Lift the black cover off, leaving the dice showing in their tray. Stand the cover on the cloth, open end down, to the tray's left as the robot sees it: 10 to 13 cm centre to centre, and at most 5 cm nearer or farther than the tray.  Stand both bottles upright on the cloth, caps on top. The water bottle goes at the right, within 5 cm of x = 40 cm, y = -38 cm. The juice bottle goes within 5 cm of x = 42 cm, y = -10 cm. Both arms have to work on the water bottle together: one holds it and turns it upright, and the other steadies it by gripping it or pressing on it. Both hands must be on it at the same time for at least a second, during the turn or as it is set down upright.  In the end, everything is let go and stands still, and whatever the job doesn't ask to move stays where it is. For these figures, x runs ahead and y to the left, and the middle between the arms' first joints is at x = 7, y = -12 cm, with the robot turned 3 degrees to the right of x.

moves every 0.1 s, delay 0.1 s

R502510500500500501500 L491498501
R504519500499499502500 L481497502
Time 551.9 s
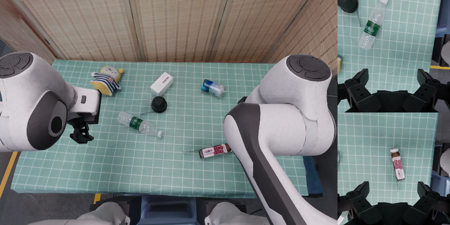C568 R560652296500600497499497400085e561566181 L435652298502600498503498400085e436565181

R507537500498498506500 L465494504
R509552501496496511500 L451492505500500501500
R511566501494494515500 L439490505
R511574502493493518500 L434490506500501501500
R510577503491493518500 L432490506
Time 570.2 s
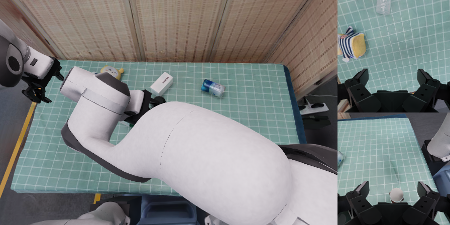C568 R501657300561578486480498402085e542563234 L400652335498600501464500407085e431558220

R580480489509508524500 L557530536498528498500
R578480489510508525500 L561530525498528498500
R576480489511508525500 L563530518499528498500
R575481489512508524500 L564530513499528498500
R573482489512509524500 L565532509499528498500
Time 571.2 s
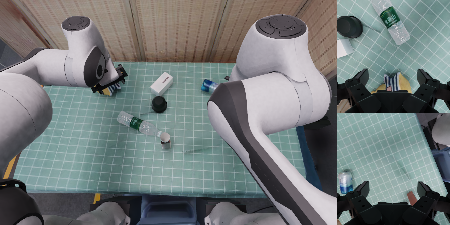C568 R554637302504600496454498411085e572563188 L446673346498600501413499451085e438561238

R527497494505500505500 L566536506498528498500
R514502496503499502500 L566537507498528498500
R506506497 L566537508498528498500
R502507497 L565540510498524498500
R502507497 L564544511498520498500
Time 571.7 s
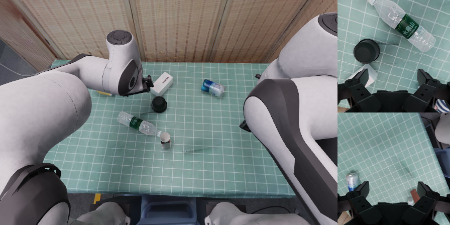C568 R561634302499600499452499412085e574566183 L470685346498600501401499483085e444564246

R502507497 L554546510498514499500
R502507497 L544548509498509499500
R502507497 L529540509499505499500
R501504497 L519532510
R501501498 L510520510
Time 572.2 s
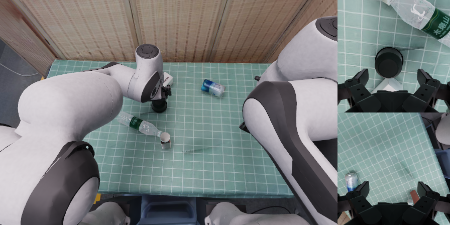C568 R561636301499600499454499411085e574566182 L485700346500600501400500495085e450569255

L507511509
L506506509
L505504508
L505504507
L505505506
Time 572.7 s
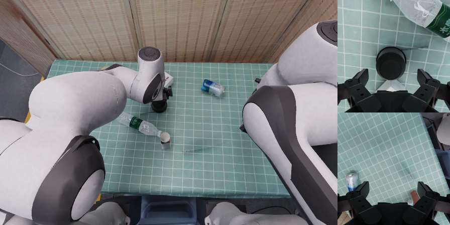C568 R561636301500600500454500411085e573567181 L486701348500600501400500495085e451571258

L504505505
L503505504
L502503502
hold
hold
